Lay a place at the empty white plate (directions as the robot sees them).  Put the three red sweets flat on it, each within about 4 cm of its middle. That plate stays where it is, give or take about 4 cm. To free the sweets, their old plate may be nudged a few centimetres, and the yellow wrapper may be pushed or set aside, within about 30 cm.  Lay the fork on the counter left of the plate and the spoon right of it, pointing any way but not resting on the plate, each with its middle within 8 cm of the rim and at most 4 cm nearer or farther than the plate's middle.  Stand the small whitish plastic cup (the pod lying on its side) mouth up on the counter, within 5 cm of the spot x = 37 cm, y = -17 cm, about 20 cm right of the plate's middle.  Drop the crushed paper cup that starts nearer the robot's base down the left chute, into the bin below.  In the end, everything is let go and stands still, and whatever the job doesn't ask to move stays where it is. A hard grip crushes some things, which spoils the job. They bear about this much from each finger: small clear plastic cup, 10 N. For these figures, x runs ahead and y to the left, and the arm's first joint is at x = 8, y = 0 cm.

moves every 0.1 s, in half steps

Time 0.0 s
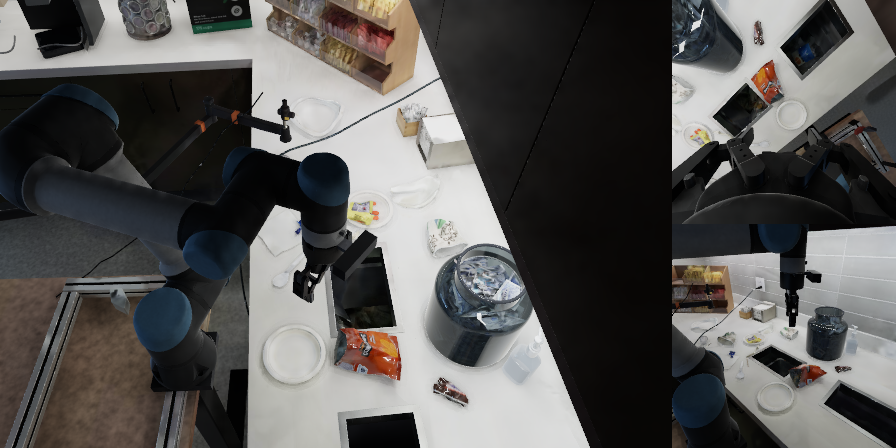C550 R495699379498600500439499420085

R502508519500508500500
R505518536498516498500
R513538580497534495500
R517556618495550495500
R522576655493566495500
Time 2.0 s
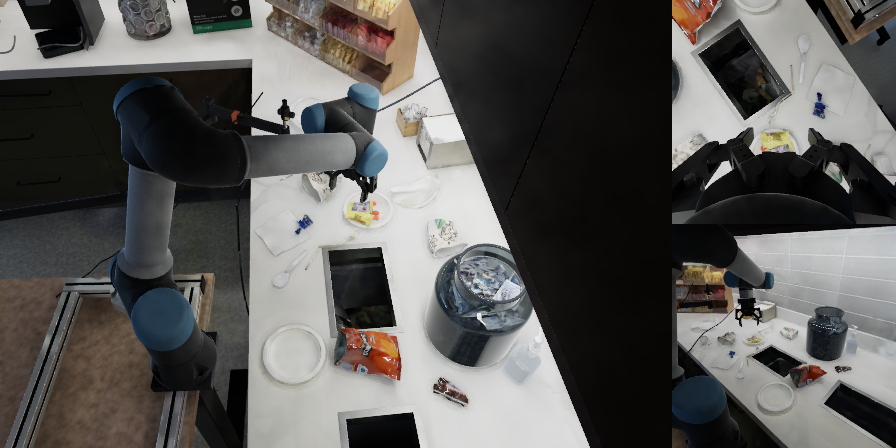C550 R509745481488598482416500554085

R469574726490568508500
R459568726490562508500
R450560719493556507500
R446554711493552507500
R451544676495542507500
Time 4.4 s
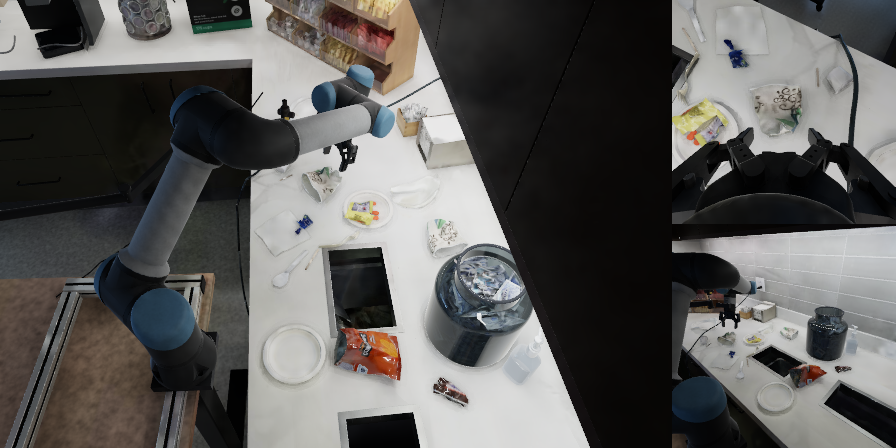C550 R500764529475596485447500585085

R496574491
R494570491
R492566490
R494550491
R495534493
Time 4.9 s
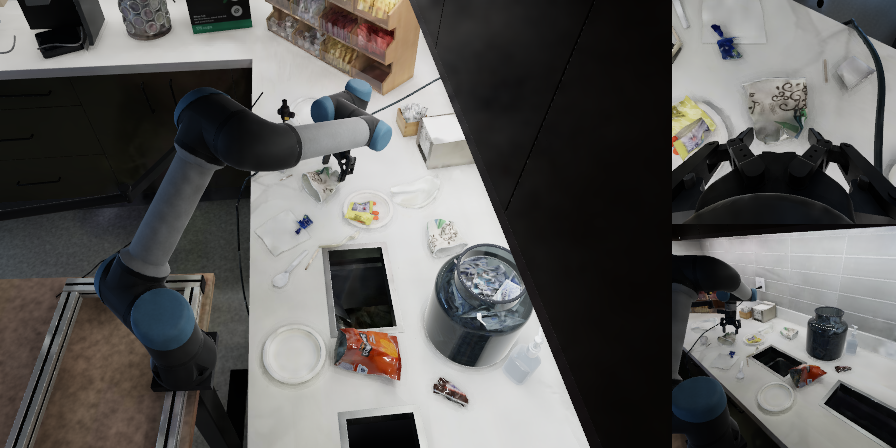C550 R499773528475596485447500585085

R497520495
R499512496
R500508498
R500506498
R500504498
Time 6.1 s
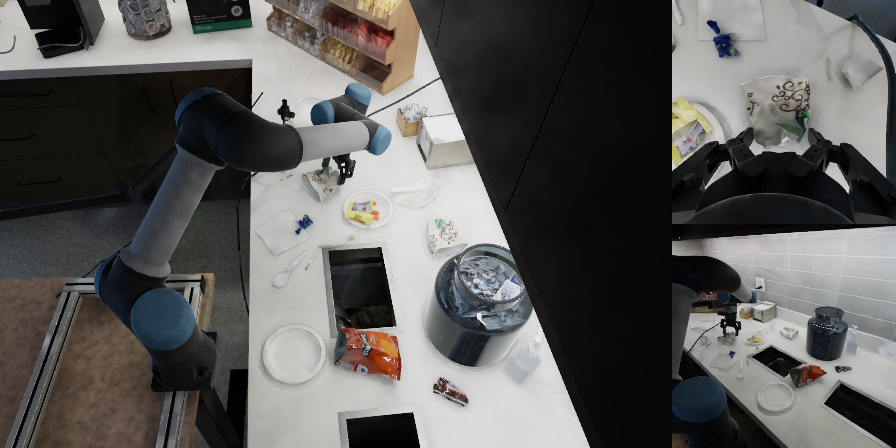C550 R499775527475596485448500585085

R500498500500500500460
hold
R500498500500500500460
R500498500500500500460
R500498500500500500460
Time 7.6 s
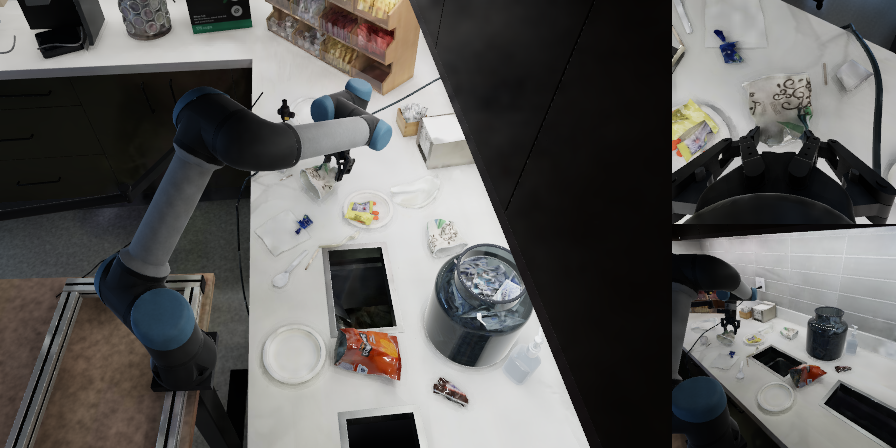C550 R498770527475595485448500585062

R502410502
R502430502
R502452502
R502470502
R502482502
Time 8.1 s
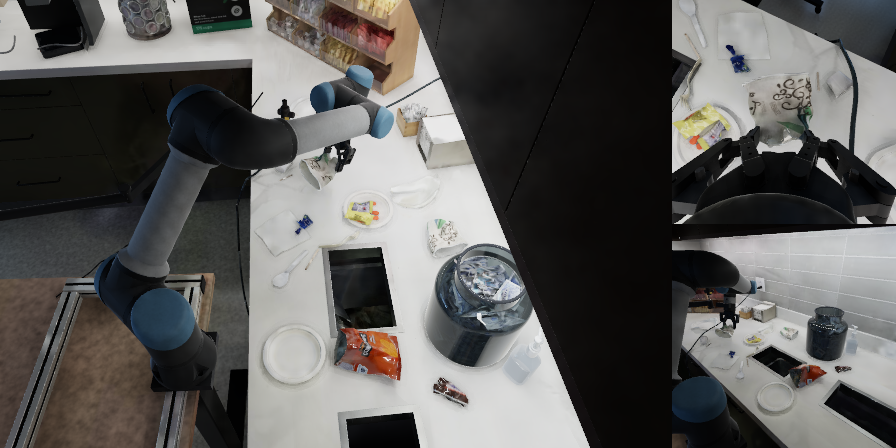C550 R498761527475595485448500585062

R502490502
R500496500
hold
hold
R500506500
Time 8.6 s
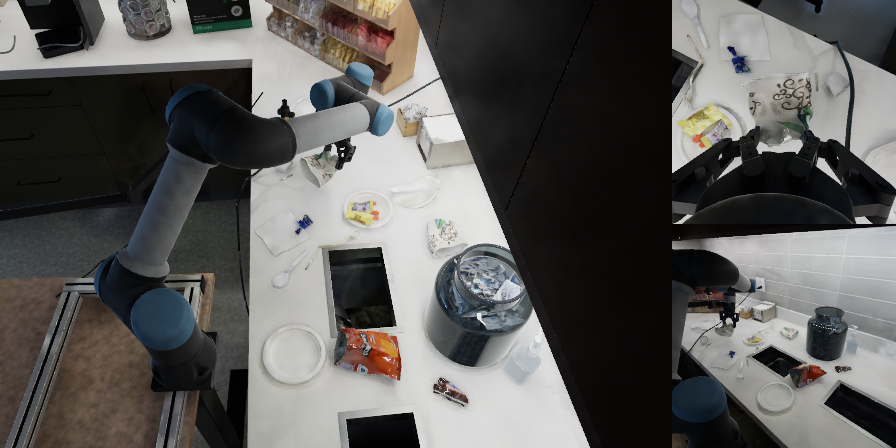C550 R499759527475596485448500585062

R500506500
R500506500
R498506500
R498506500
R498506498
R498504500
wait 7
R510496482500492500490
R518492463500484500490
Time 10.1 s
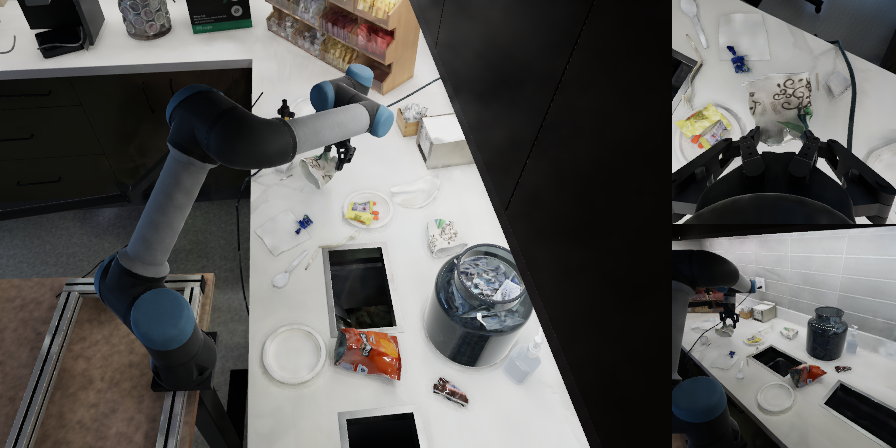C550 R499760527475596485447500585062

R536486420500468500490
R554478382500452500490
R566474344500436500490
R573472319500424498490
R564480299500410498490
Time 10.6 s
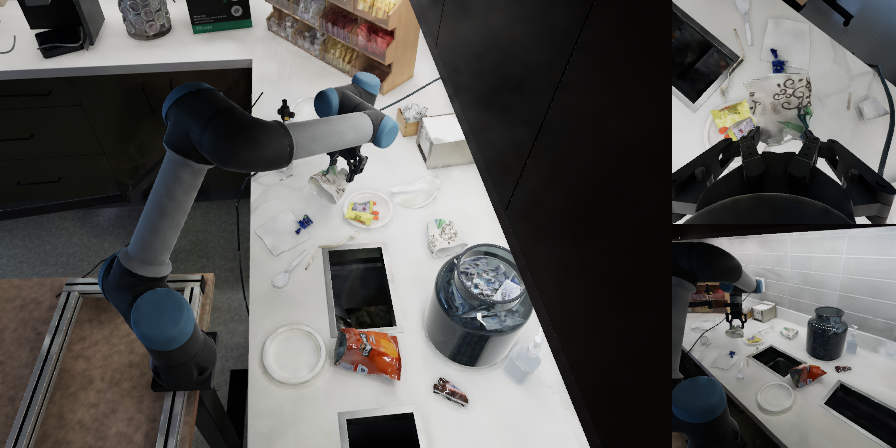C550 R506758509479595478427500568062

R555486287500402498490
R535500281500394498490
R520508278500388500490
R508518277500382500490
R498522275500380500490
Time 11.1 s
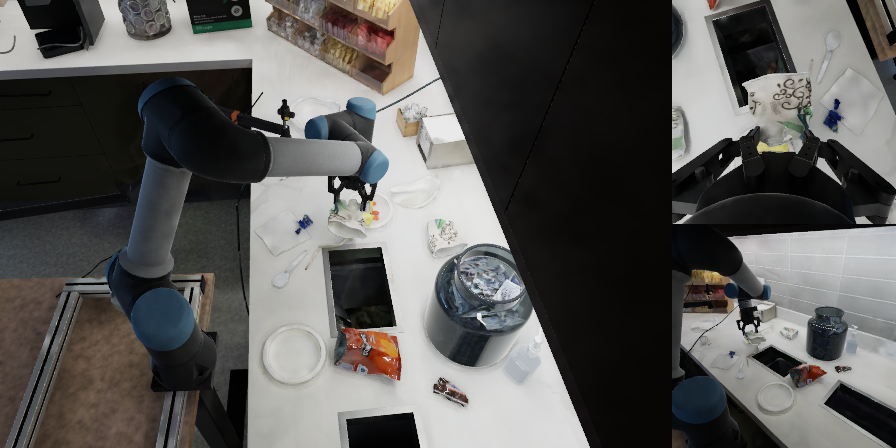C550 R511759477494596471402499519062

R493526280500380498490
R490526286500384498490
R491538321500402498490
R490548353498420498490
R494558399498446498490
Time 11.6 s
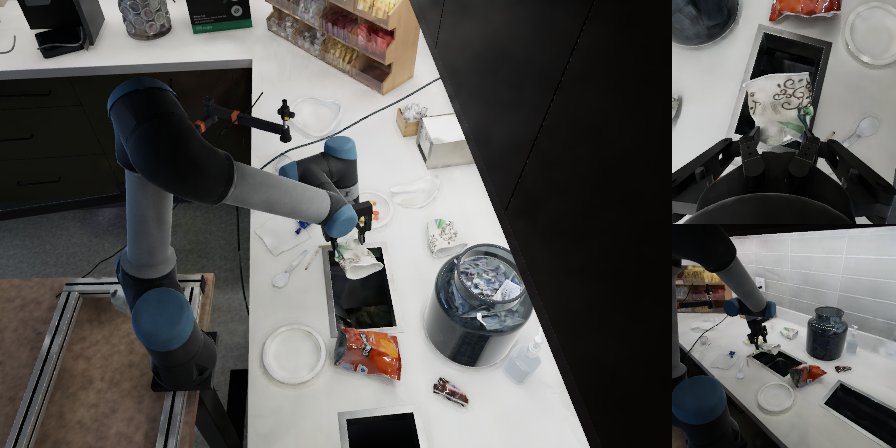C550 R510765448510596473407499464062

R496566436498466498490
R499550463500482498490
R500534480500492500490
R500520490
R499510494
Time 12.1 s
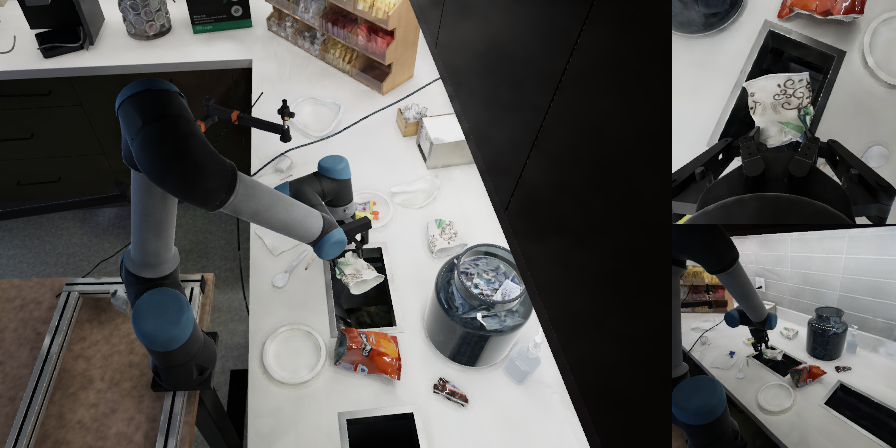C550 R510772443513596474411500454062

R501504496
R501502496
hold
hold
hold
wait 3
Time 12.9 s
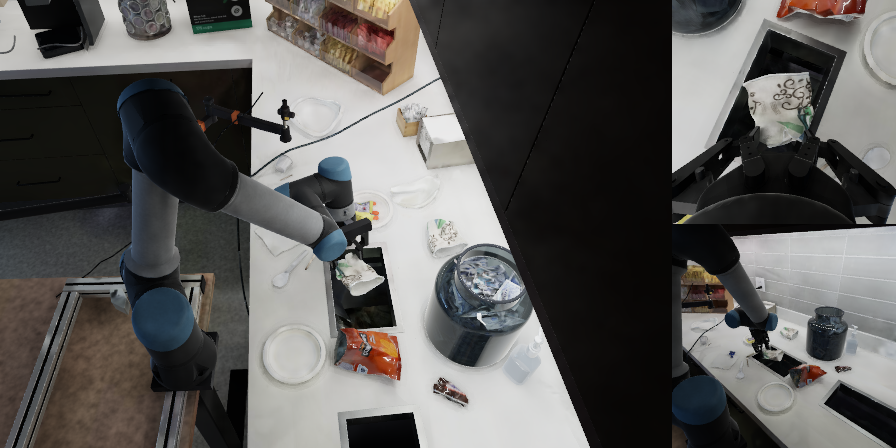C550 R510773442513596474411499454062

R500498502500500498523
R500498502500500498523
R500498502500500498523
R500498502500500500523
R500496502500498500519
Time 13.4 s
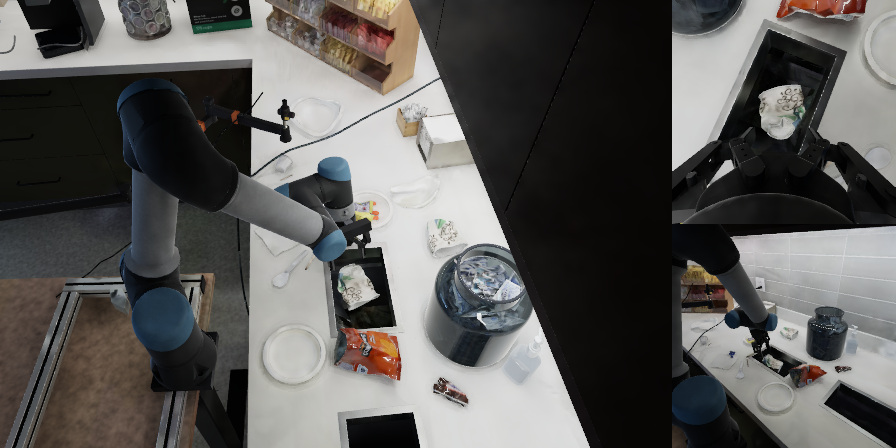C550 R510773442513596474411500454083

R500496502500498500505
R501480504
R501464506500496500500
R506454532504482503500
R511448557507468505500
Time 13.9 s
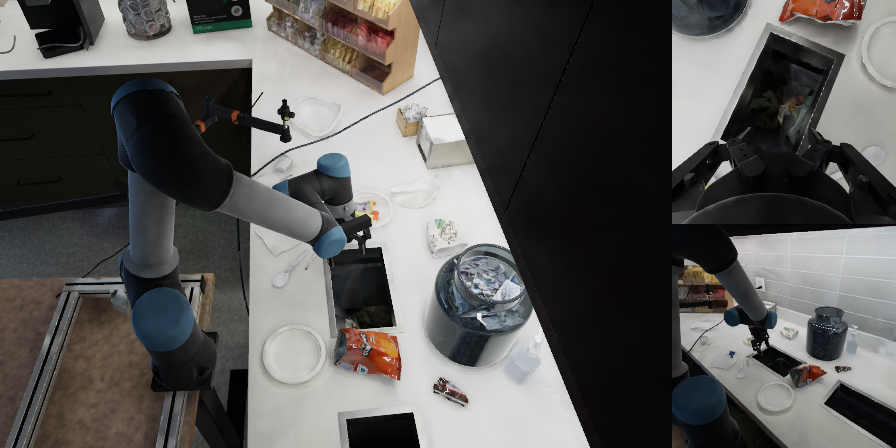C550 R510769443514596475412500452085

R517460607514440511500
R523472649519418516500
R528484685522400521500
R530492706523388527500
R529498712518384530500
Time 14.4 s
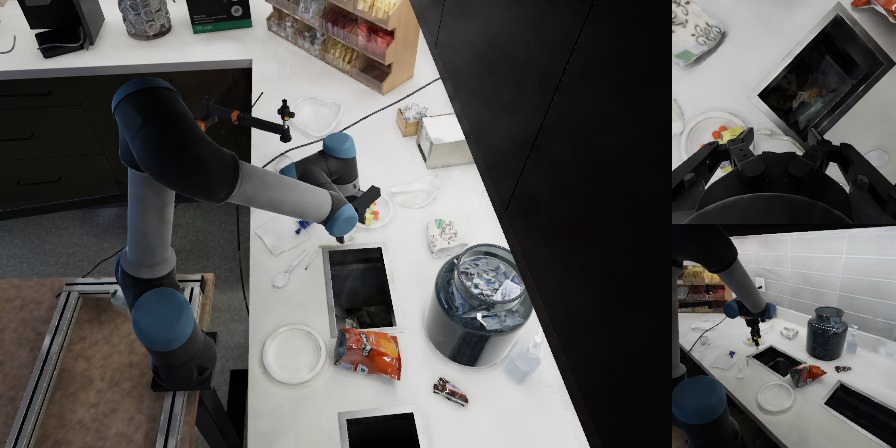C550 R514765465513599490440499420085

R530500710516384532500
R523502680511400527500
R519504649507418524500
R513504600505444517500
R508504563504466511500
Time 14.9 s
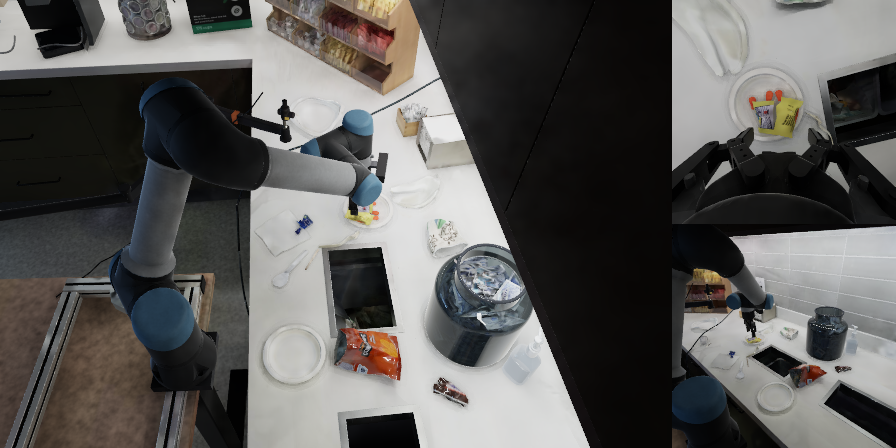C550 R517764490502600499484500401085

R504504533503482507500
R501506516501490504500
R500506508
R501506504
R500506502
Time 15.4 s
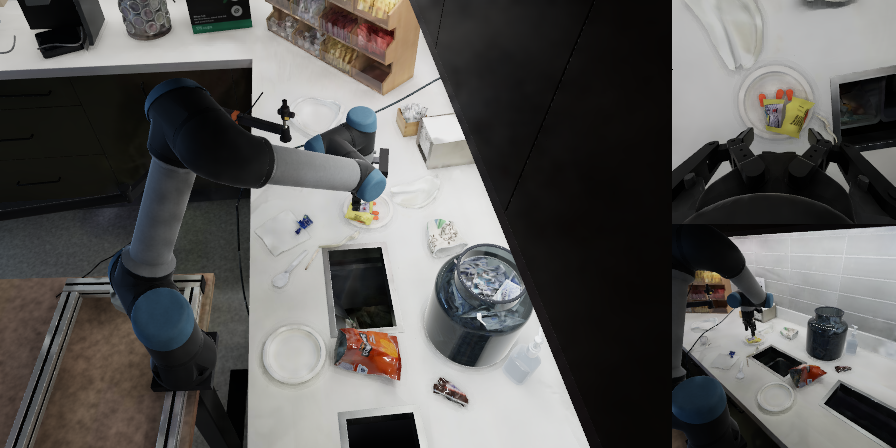C550 R517765494500600500491500400085

hold
hold
hold
hold
hold
hold
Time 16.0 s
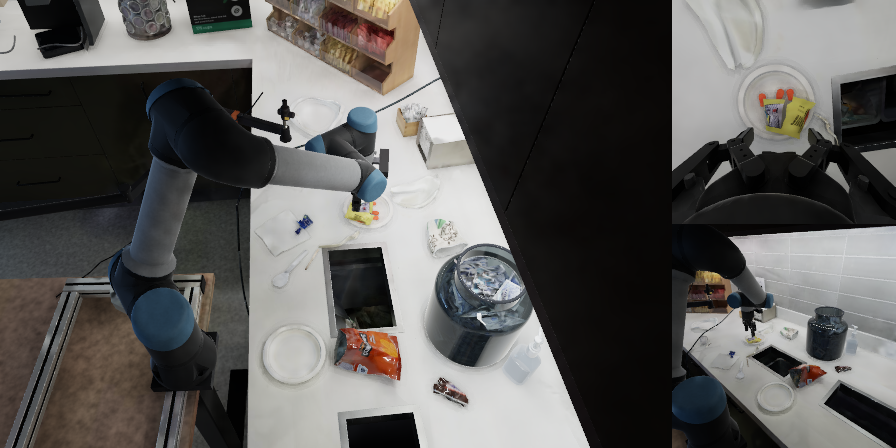C550 R517765494499600500491500400085

R516504501500504498460
R532510502500506498460
R550518506500508498460
R564522507500510500490
R574526507500510500460
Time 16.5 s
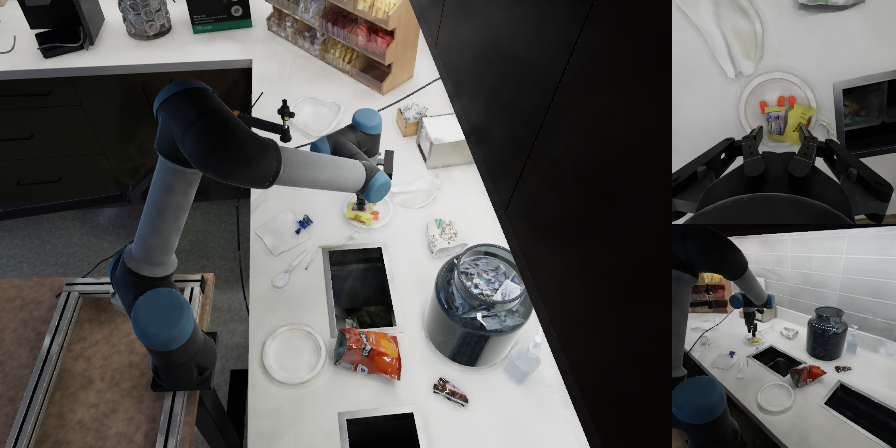C550 R522767494500600500488500401051

R578528507500512500460
R576530507500512500469
R574534507500510500469
R554536505500508500481
R534536503500506500495
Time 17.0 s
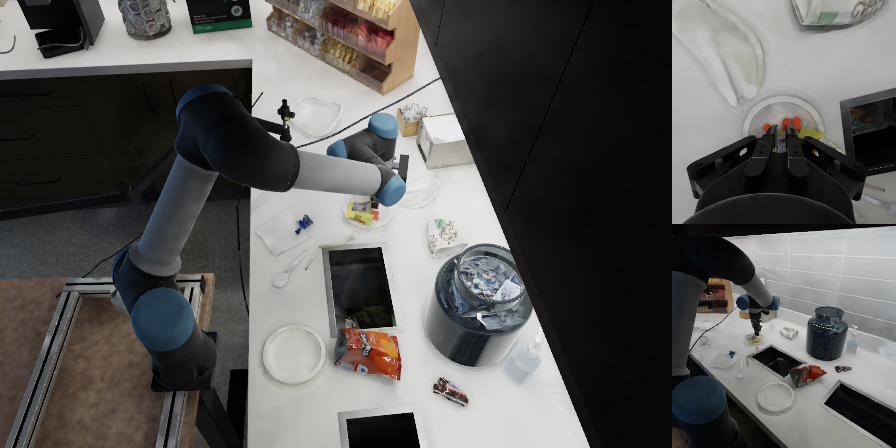C550 R532772496500600500483500401014

R508528502
R487518502
R473510503
R462506505
R458502506
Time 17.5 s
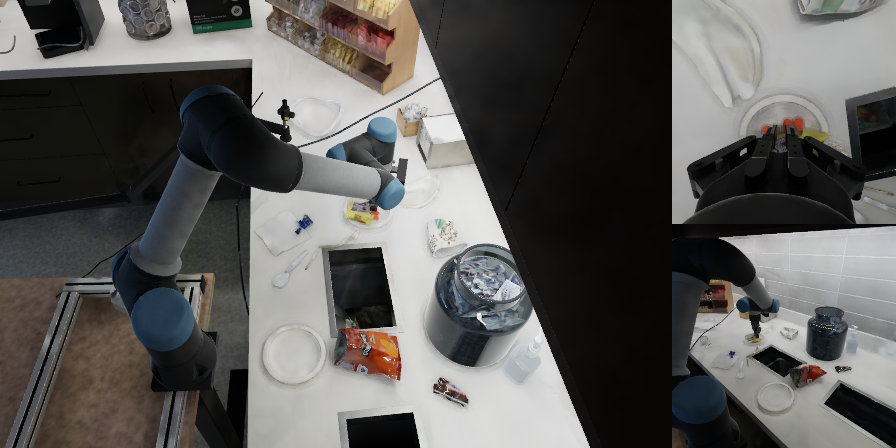C550 R530775496500600500482500402014

R456498508
R458494506
R460490506
R469474504
R477458502
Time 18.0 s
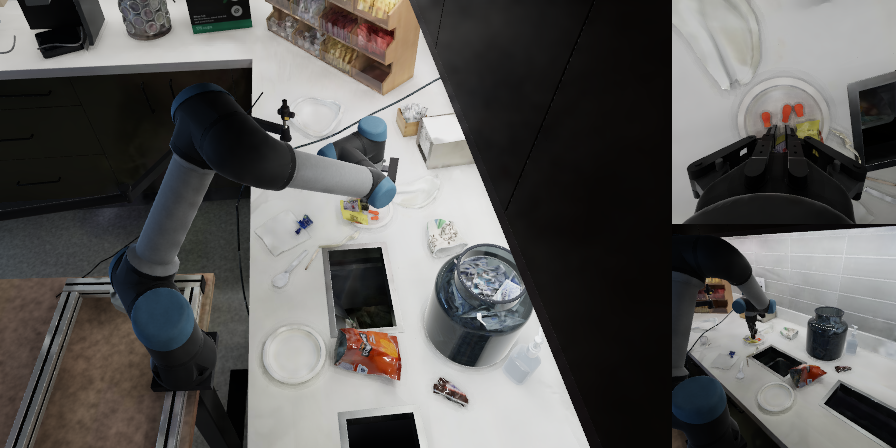C550 R524774497500600500481500402014

R477448493
R473444484
R477454483
R482468486
R489480492
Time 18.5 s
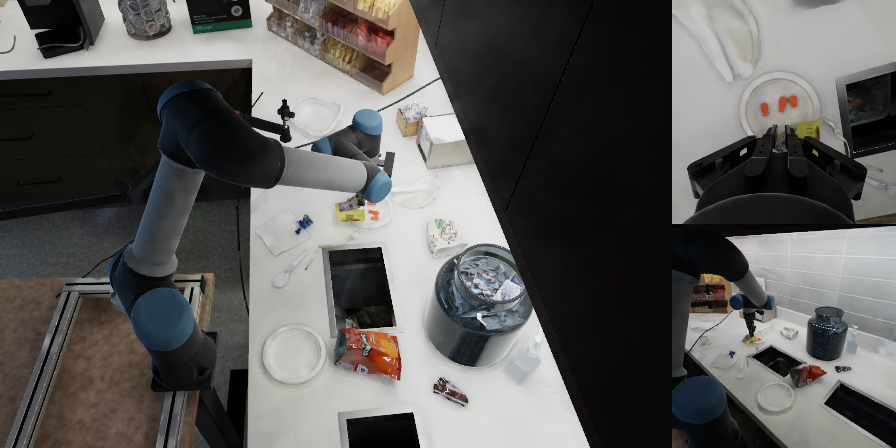C550 R521768496500600500481500402014

R495488495
R496492497
R498494498
R498494498
R500496500
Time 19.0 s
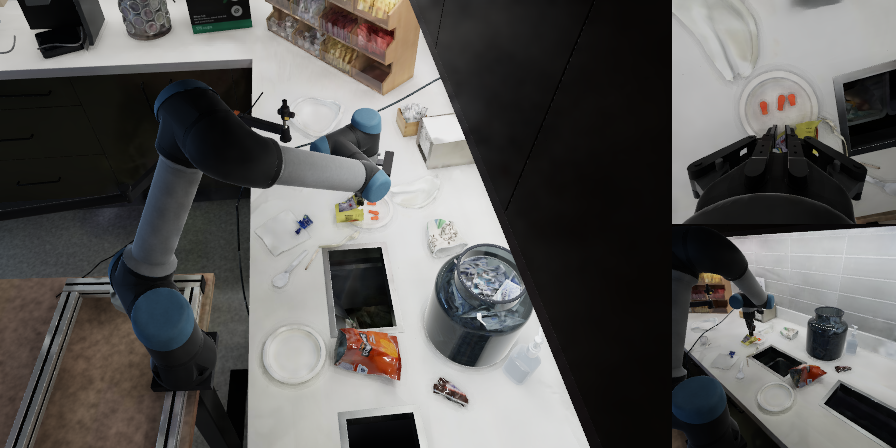C550 R520767495500600500481500402014

hold
hold
hold
hold
R504502501500488500527
R508504500500474500527
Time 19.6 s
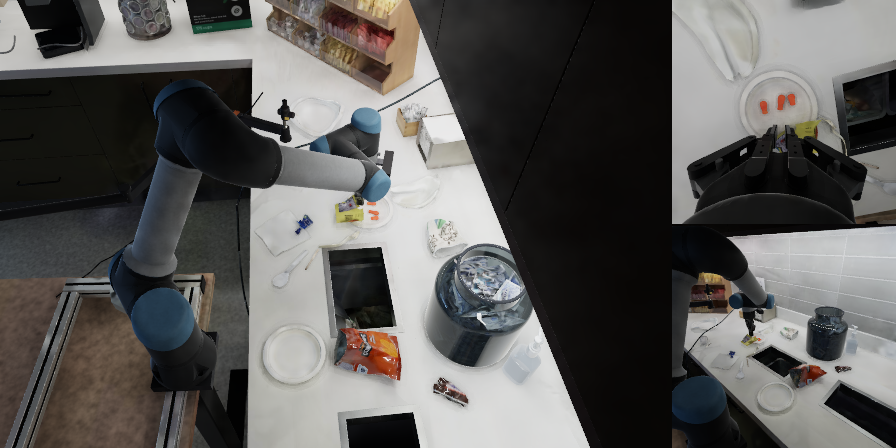C550 R520767495500600500483500401014

R512506500500460500527
R515510499500448500526
R517512497500442500513
R519514498500438500500
R521516498500436500500
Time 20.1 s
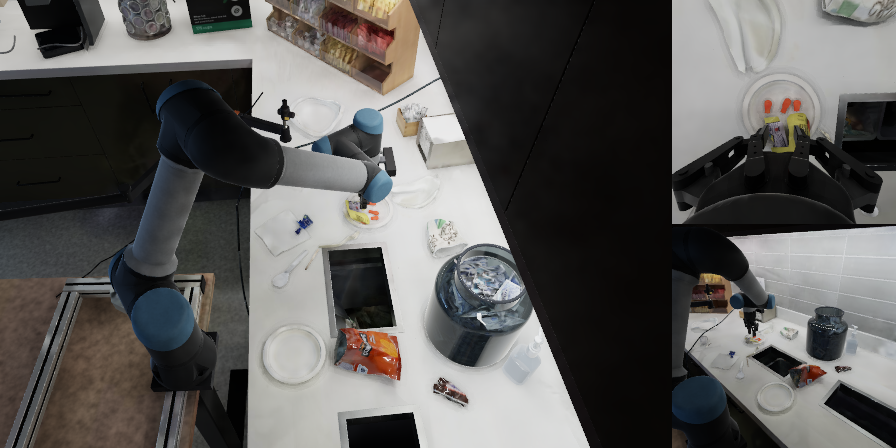C550 R522767495500600500509500400041

R521516498500434500500
R521516498500434500500
R521516498500434500500
R521516498500434500500
R523516498500434500500
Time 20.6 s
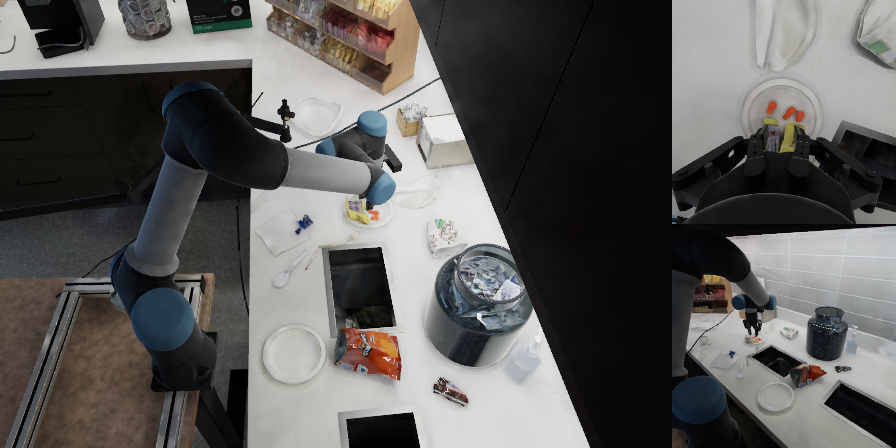C550 R524769495500600500543500410041

R523516498500434500500
R523516498500434500500
R523514498500434500500
R521514498500434500500
R521514498500434500500
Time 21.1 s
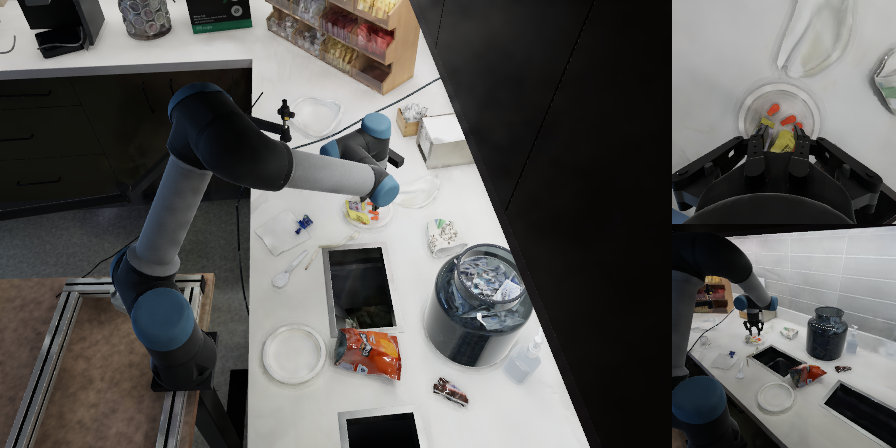C550 R527771495500600500571500430041

R521516498500434500500
R521516498500436500500
R521518498500438500500
R519524498500446500500
R517528497500454500500
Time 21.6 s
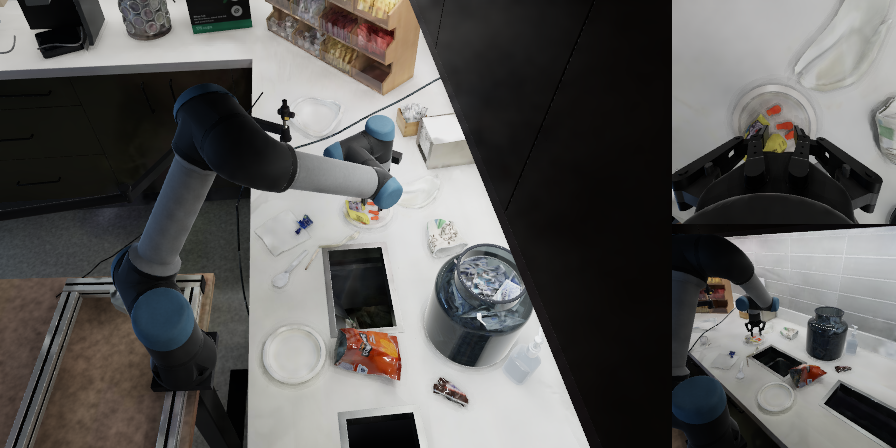C550 R529772495500600500590500456041

R513532498500470500500
R511536498500482500500
R508530500500490500500
R506524499
R504516499
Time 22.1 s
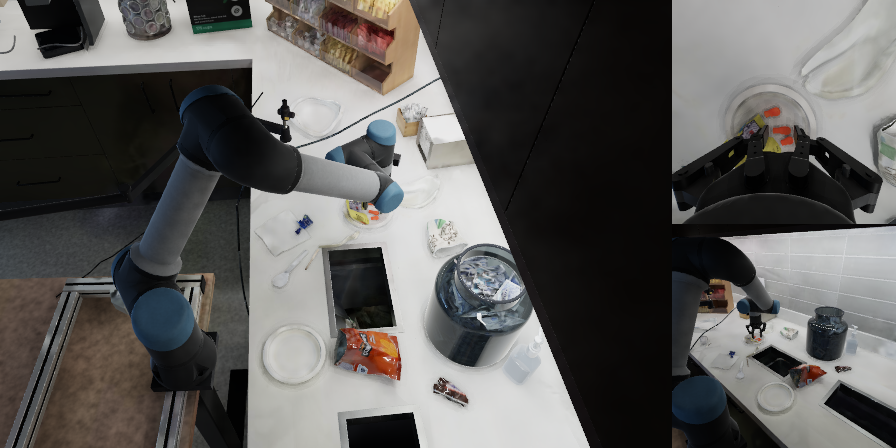C550 R531776495500600500594500466041

R502512498
R502510498
R502508498
R500506498
hold
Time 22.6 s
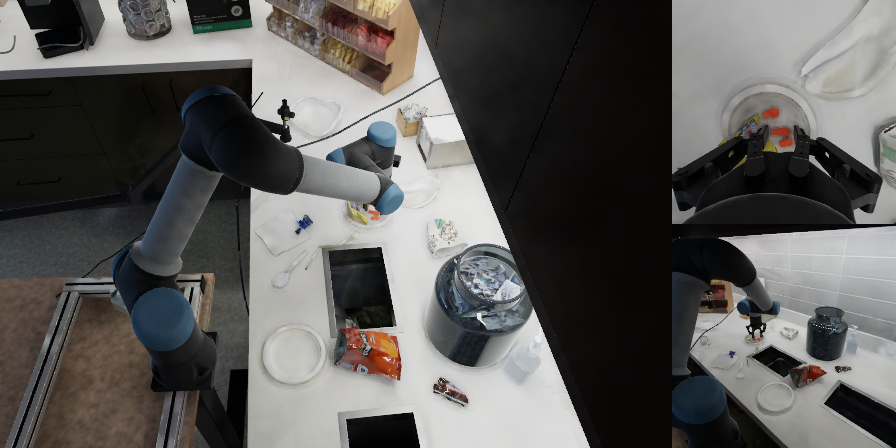C550 R531777495500600500594500467041

hold
hold
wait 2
R498500500500500500460
R498500500500500500460
R498500500500500500460
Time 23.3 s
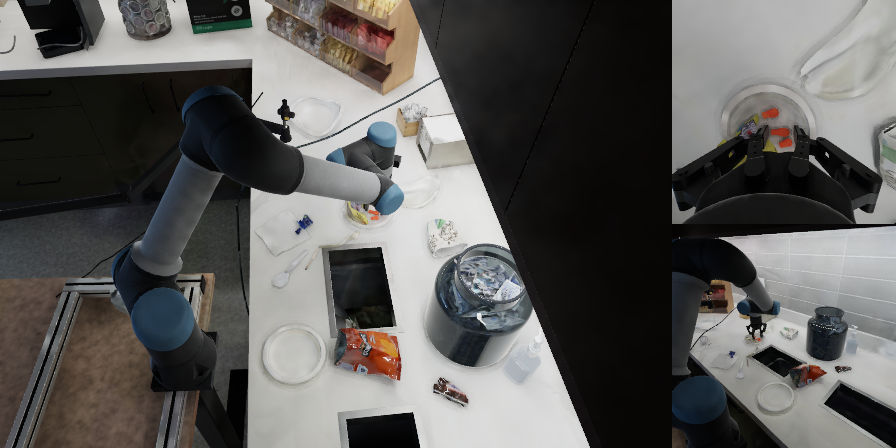C550 R531777495500600500594500467035

hold
R498498498500500502470
R498498498500500502471
R498498498500500502471
hold
